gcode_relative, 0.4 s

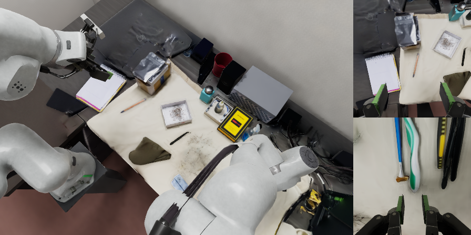R 475 -303 38, -22 4 -97, -14 -99 0, 33. L 344 353 384, 44 -1 -90, -3 -100 -1, 87. Camera 224 -91 987, 24 22 -94, 67 -74 0

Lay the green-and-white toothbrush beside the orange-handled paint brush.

T1 G91 G1 X-0.4 Y-0.3 Z-6.1 A0.0 B0.0 C0.0 S33.1
